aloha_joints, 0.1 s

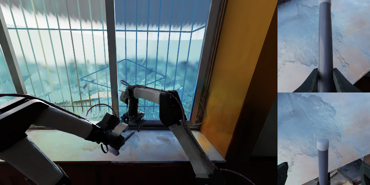R joints 41 135 131 -85 0 77, 346 23 128, 2 2 -100, -58 -82 -3, 89. L joints -38 75 29 -1 -2 -2, 265 83 83, 56 -40 -73, -57 -82 1, 17. Camera -254 5 552, 95 -3 -31, -2 -100 2
[-0.655, 1.306, 0.505, -0.015, -0.027, -0.038, 0.19, 0.716, 2.348, 2.288, -1.483, -0.004, 1.335, 0.99]

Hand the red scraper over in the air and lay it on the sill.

[-0.488, 1.219, 0.402, 0.016, 0.082, 0.091, 0.00, 0.678, 2.247, 2.184, -1.526, 0.001, 1.287, 1.00]
